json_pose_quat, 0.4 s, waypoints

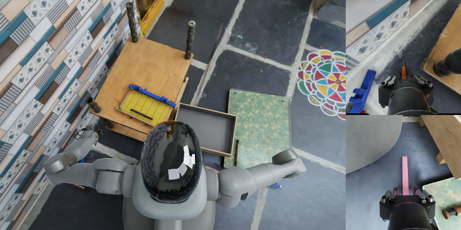R 132 -361 13, 16 49 -86, 95 -32 -1, 39. L 357 573 13, 40 16 -90, 37 -93 0, 25. Camera -41 0 1533, 36 2 -93, 9 -100 2
{"right": {"position": [0.132, -0.361, 0.013], "rotation": [0.157, -0.784, -0.560, -0.215], "gripper": 0.039}, "left": {"position": [0.357, 0.573, 0.013], "rotation": [0.041, -0.959, -0.182, -0.215], "gripper": 0.025}}

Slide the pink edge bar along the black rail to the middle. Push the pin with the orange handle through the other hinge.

{"right": {"position": [0.134, -0.362, 0.013], "rotation": [0.155, -0.785, -0.560, -0.215], "gripper": 0.000}, "left": {"position": [0.357, 0.573, 0.011], "rotation": [0.038, -0.958, -0.183, -0.215], "gripper": 0.000}}
